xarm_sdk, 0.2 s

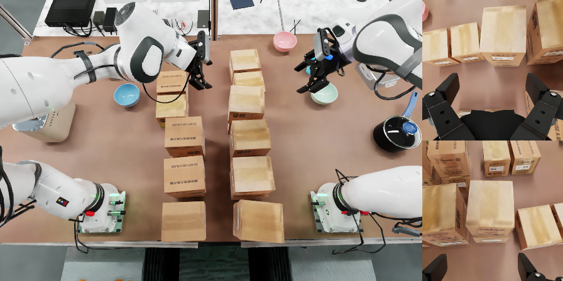R 375 -285 388, 4 50 -87, 100 -5 2, 88. L 402 28 386, 13 -55 -83, -99 1 -16, 89. Camera -96 15 1025, 36 1 -93, 0 -100 -1
right.set_servo_cartesian([374.8, -285.0, 387.6, 178.7, -29.8, 88.0])
right.set_gripper_position(847)
left.set_servo_cartesian([402.1, 27.6, 386.4, -169.0, -32.8, -96.9])
left.set_gripper_position(850)

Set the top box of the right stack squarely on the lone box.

right.set_servo_cartesian([377.2, -282.0, 383.9, 179.2, -29.8, 88.0])
right.set_gripper_position(850)
left.set_servo_cartesian([403.3, 23.6, 385.7, -169.1, -32.8, -97.0])
